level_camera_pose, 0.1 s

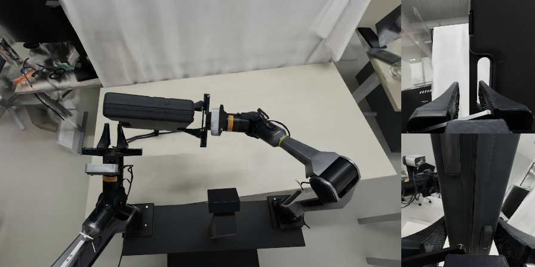R -62 562 338, -100 -3 7, 8 -37 92, 59. L -259 536 293, 6 -55 83, 99 16 4, 28. Camera 956, -1 89 45, 100 1 0
R485640334400497507508463592059 L435634323506445583599516504028

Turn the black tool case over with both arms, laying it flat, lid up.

R486632340400492503506463593019 L437637325508448585598522504028
